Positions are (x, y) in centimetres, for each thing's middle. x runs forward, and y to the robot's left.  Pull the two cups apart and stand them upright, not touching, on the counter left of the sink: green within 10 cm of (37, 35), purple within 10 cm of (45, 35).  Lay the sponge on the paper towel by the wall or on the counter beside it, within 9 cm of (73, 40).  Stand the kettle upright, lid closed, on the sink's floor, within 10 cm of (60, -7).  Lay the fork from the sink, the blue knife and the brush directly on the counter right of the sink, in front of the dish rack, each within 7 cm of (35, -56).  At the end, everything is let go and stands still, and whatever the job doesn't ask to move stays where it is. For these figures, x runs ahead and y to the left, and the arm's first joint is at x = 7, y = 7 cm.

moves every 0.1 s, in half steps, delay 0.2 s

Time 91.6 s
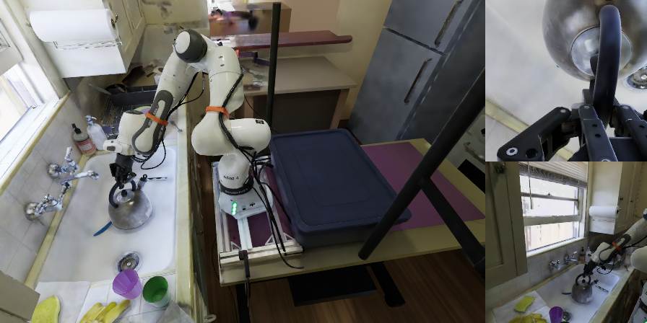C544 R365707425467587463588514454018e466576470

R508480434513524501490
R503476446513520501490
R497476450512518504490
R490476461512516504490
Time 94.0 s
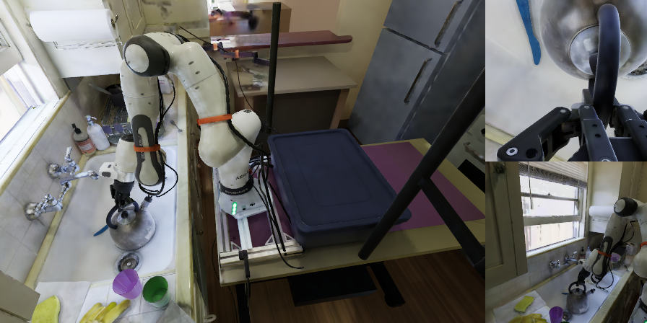C544 R371712400464590476577514437018e441563433

R491498501501500502532
R492496498500500500524
R496496498500500500515
R499498498500500500506
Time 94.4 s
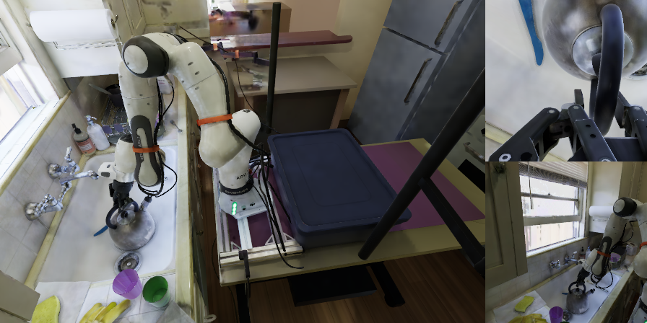C544 R370712401464590477576515437039e440563432

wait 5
R511472510
R519444519503502501500
R528434537503504498500
R540434552507506496500
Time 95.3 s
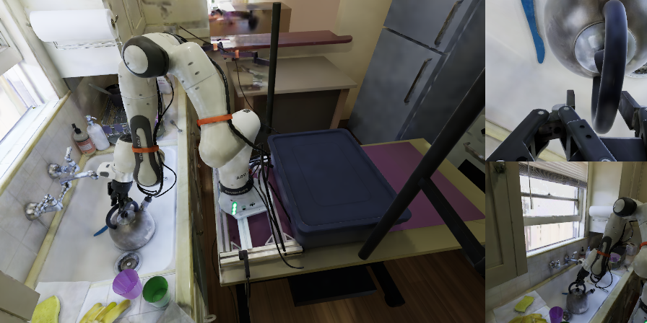C544 R369711400463590477576515437050e441562432

R549454573509508492500
R553474583510510489500
R548500583509512487500
R540516581507512488500
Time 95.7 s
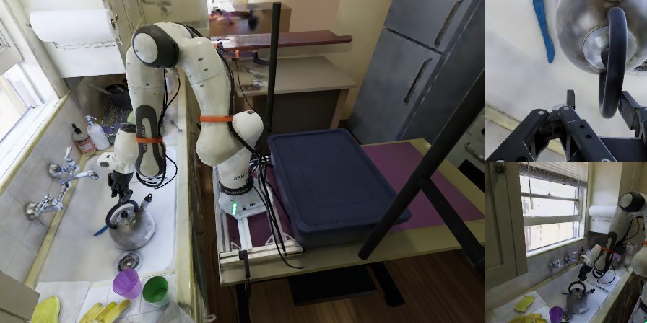C544 R371703407463591480573516434050e449557433

R522532571502508489500
R506544565500504488500
R479556556495496489500
R453570549492492491500
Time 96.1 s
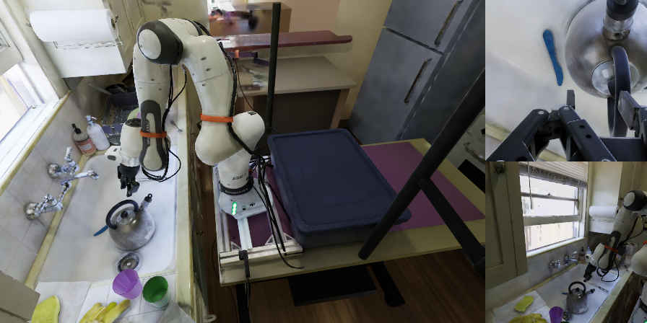C544 R376705418466593485569514429050e452556436

R447566536490490495500
R434572523485486495500
R428574513483484496500
R418576509482482497500
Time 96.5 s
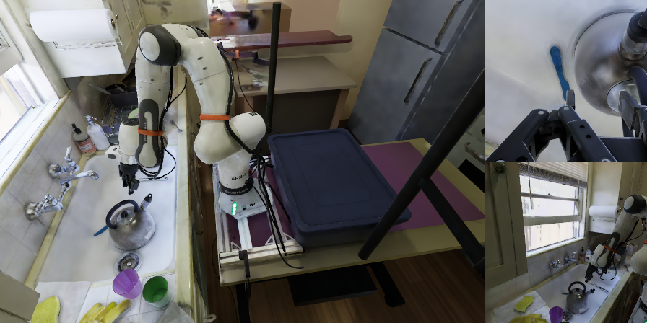C544 R372712426471594484570509429050e450561444

R413580508482482497500
R412582506480482498500
R413584505481482500500
R417590503481482500500
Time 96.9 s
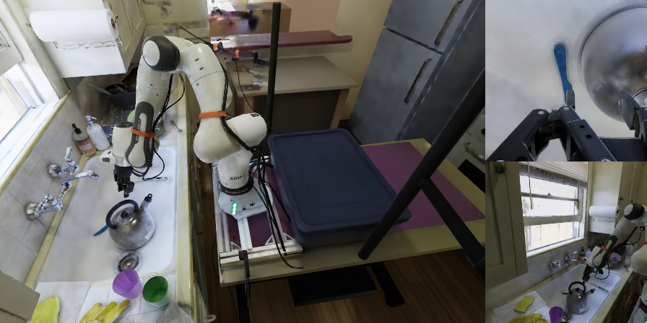C544 R362721427476594477575503434050e447574455

R425592501483484499500
R432588498484486501500
R447572498487488501500
R457564496489490502500
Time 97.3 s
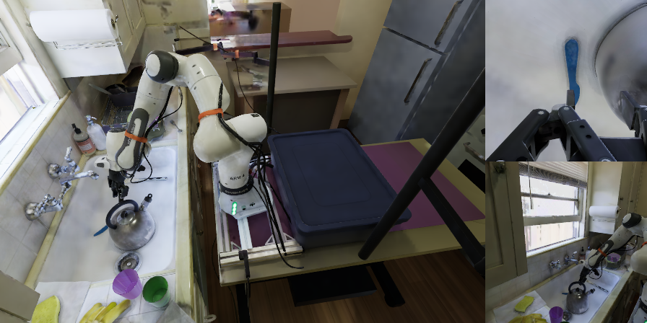C544 R353732427480593469579497439050e443589462

R469556496492492503500
R473550496494492502500
R480544494497492502500
R483538496498492501500
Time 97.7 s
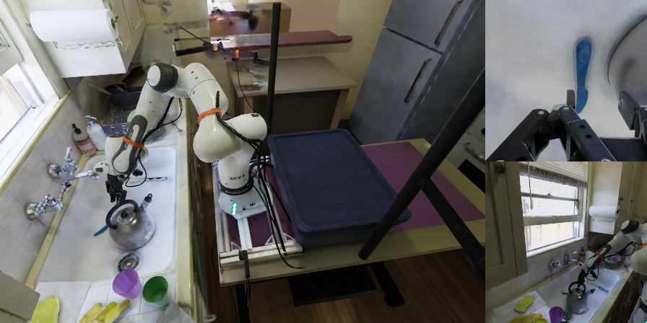C544 R348740427481591464581494441050e440601465

R486532497498494501500
R488532500498494501500
R489532502498494501500
R492532503500492500500
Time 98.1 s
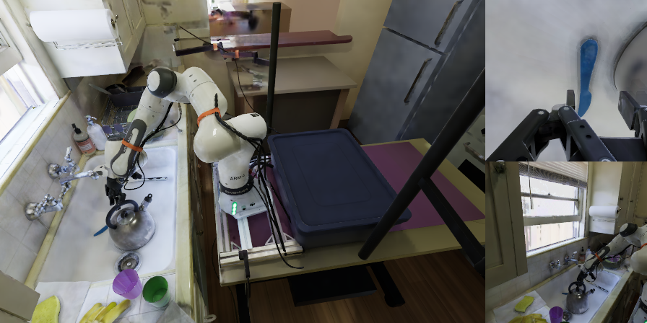C544 R346744426481591463581493442050e439606465

R495528503500492500500
R495522503500494500500
R498518504
R499514506
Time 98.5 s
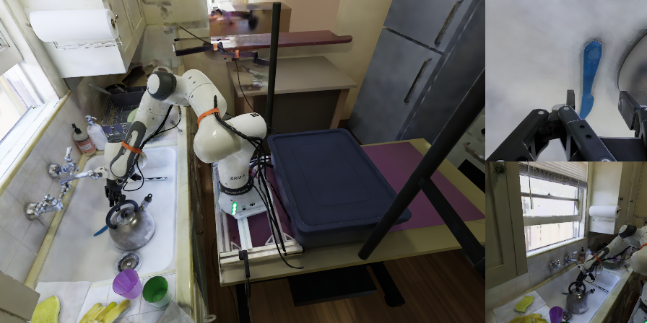C544 R345746425481591462582492443050e438609465

R500514504
R500512504
R500512504
R499508503
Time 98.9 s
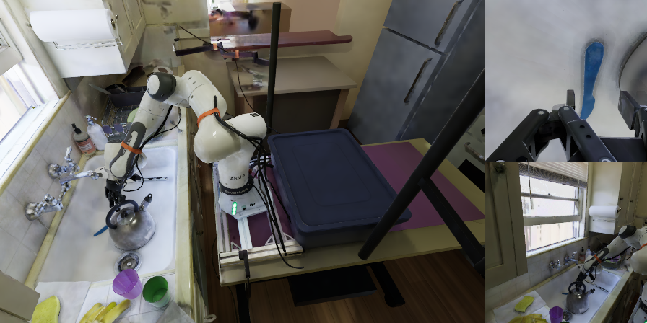C544 R344747426482591462582492443050e438610465

R500504500
hold
hold
hold
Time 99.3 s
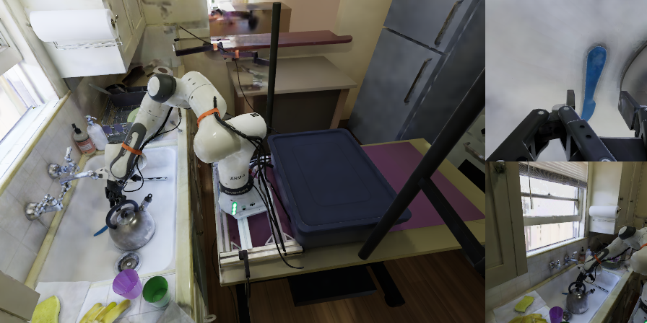C544 R344749426482591462583493444050e438611465

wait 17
R503506498500500500486
R503512498500498500486
R502514499500498500489
R502520499
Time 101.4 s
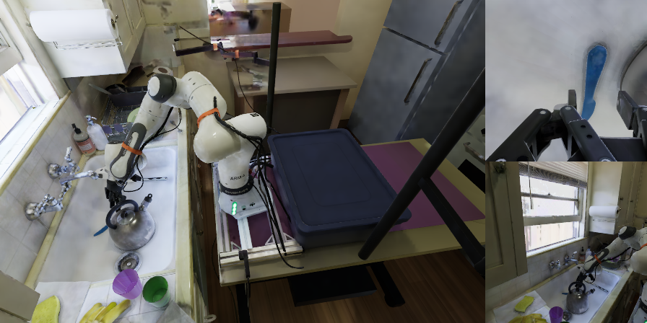C544 R344749426482591461583493445042e438611465

R500524500
R500528500
R499532498
R496536498
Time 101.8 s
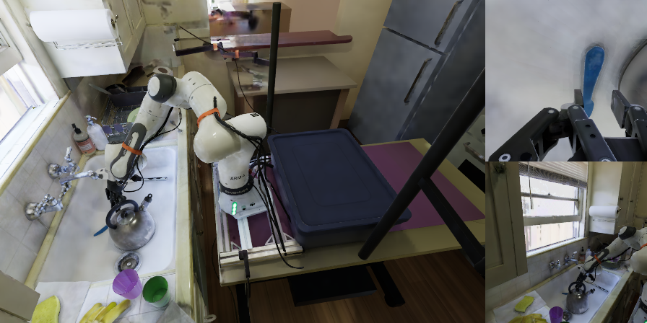C544 R345749425483591461583492445035e438612465

R493534500
R490536499
R487538501
R484538501
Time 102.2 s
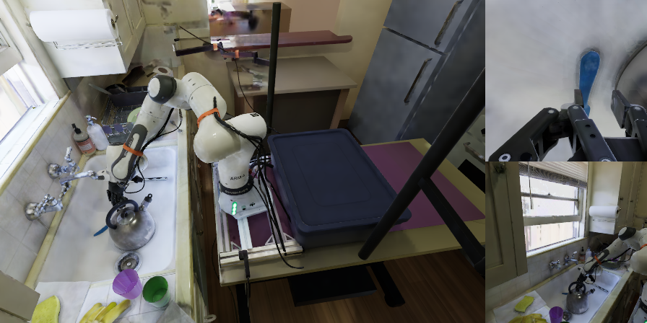C544 R346751425484590461583491445035e438613466

R484540501
R483542499
R483540499
R482540497
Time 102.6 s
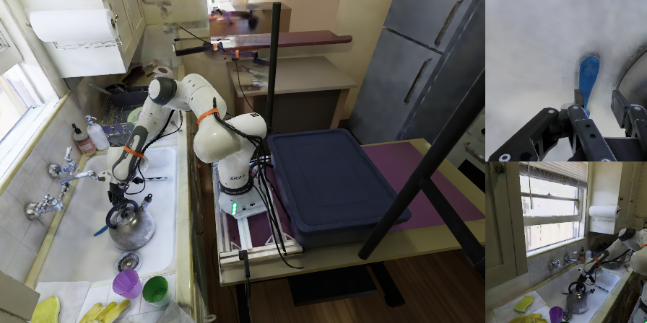C544 R347753424484590460583491445035e438615466

R480540498
R480540498
R481538500503498505500
R481536500503500505500
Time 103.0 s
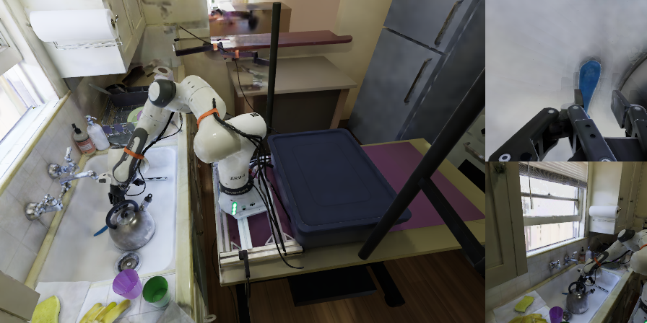C544 R347755424484590460583490445035e437617465

R482536502
R484536501
R484536501505498504500
R484536501505498504500
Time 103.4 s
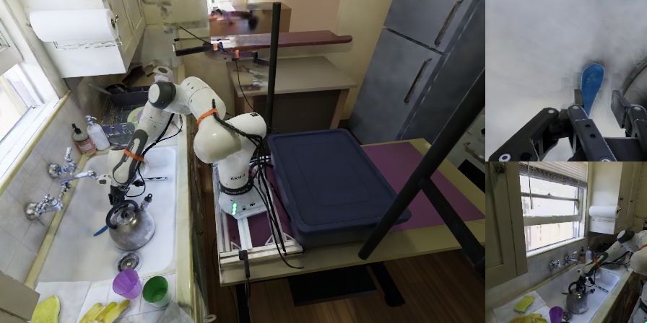C544 R346757424484590460583490445035e437618465

R486536500
R486536500
R486536500
R486536500
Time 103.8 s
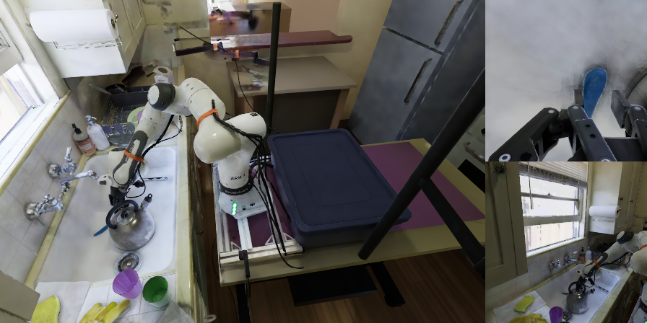C544 R346759424484590460583490445035e436620465

R487538499
R487538499
R487540499
R487544499
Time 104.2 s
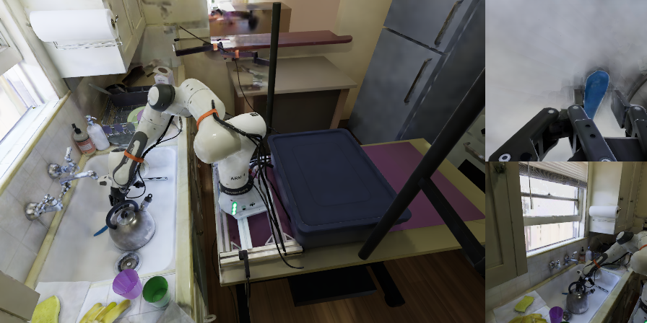C544 R346760424484590460583491446035e436620464

R500500500500500500500
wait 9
R500500500500500500464
R500500500500500500464
R500498500500500500467
R500498500500500500476
R500498500500500500479
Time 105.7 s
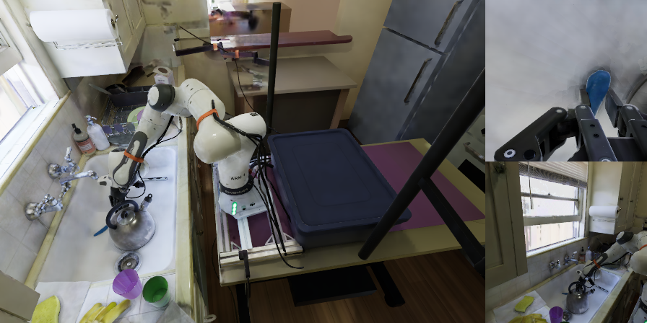C544 R346760424484590460583491446022e436620464

R500498500500500500479
R500498500500500500479
hold
R504452507500508500490
R507404515502514499490
R518364531501528497490
R527340547502540496490
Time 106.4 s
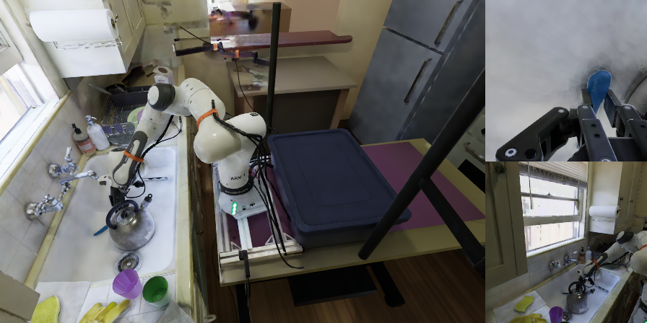C544 R346758424484590460583490445021e437618465

R544346558502548496490
R556362562501554494490
R560382561501558494490
R558398558500558496490
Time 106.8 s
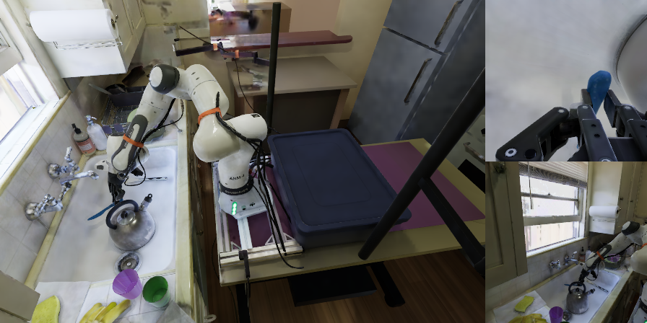C544 R347738431478591464571489431021e442600467

R555410557500560496490
R553418557498560497490
R550426556499560498490
R550432556499558498490
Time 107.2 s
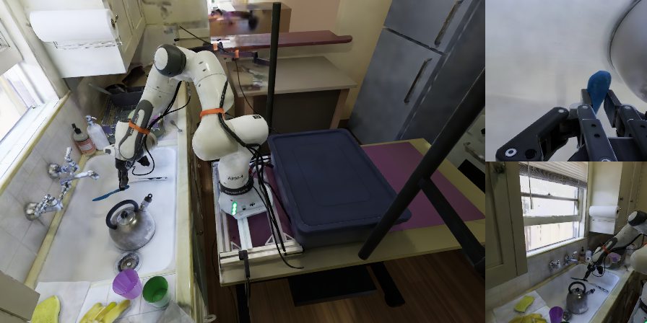C544 R356724441473591470549486414021e451583466

R550440556500558500490
R551444558500558500490
R552452559500560500490
R553456561500560500490
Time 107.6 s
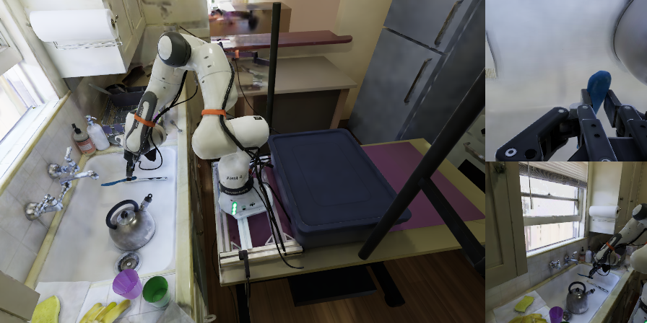C544 R365716450468592478522484404021e458572462

R553460561500560500490
R552462559500558500490
R552466559501558502490
R552470559501558502490
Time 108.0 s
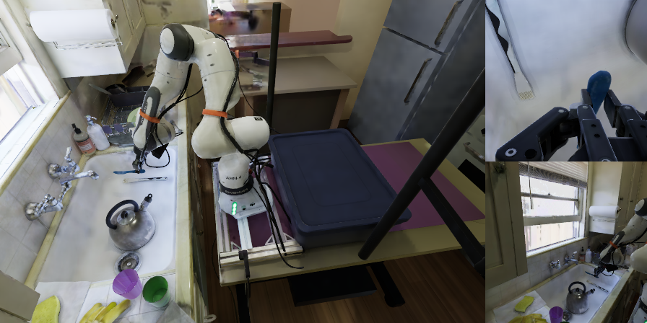C544 R375712458465593486492483402021e462565458

R554474558499558503490
R553476557499558503490
R552478559499558503490
R550478560499558503490
